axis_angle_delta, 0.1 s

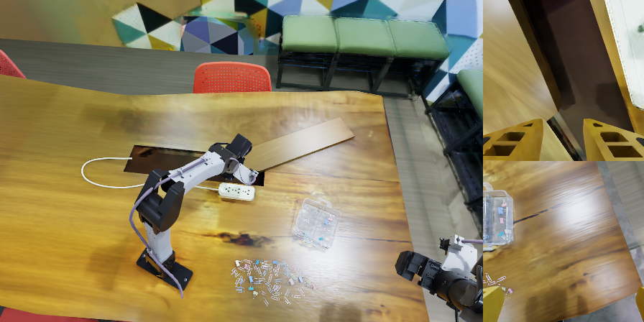R 276 -354 311, 46 1 -89, 0 -100 -1, 94. L 428 261 89, 38 13 -92, -93 11 -36, 28. Camera -1 6 968, 46 23 -86, 45 -89 0

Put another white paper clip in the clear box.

right position: 0.0 0.0 0.0; rotation: 0.31 -0.72 0.61 0.1; gripper: 9.4
left position: 0.0 3.4 1.3; rotation: 0.85 -0.05 -0.53 3.7; gripper: 2.8
